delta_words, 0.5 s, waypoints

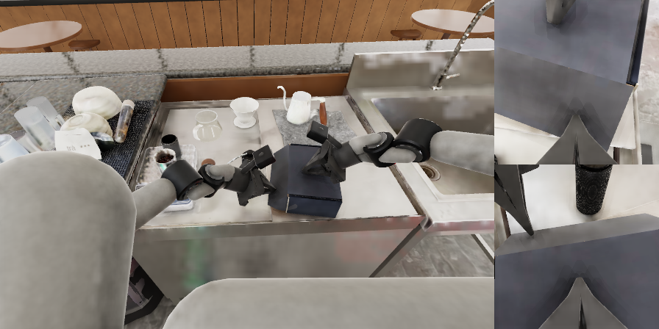R 148 467 432, -69 70 21, 30 1 95, 0. L 56 501 396, 81 57 16, 20 -1 -98, 0. Base. Camera 550, -1 72 70, 100 2 0

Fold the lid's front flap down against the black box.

R right 0 L right 25 down 8 near 5 cw 1 B500500500
